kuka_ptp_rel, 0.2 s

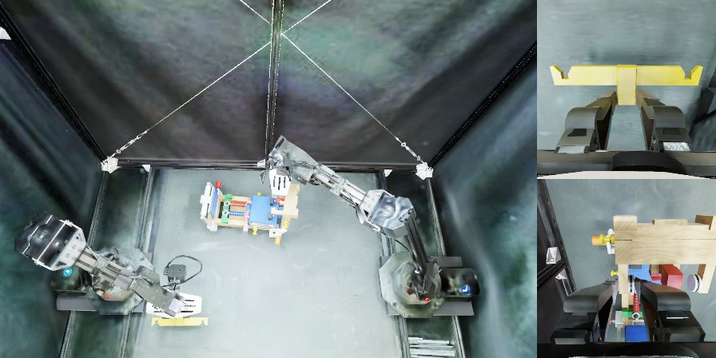R joints -33 33 -38 2 95 153, 272 -26 185, -1 0 -100, -100 9 1, 17. L joints -23 -11 52 0 49 -115, -96 261 52, 0 0 -100, -2 100 0, 22. Camera -215 28 1236, 44 -2 -90, 1 -100 3

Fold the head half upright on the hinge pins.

R: PTP_REL {A1 0.13, A2 -0.07, A3 -0.08, A4 -0.19, A5 -0.08, A6 0.53}
R: GRIP(0.9)
L: GRIP(8.8)
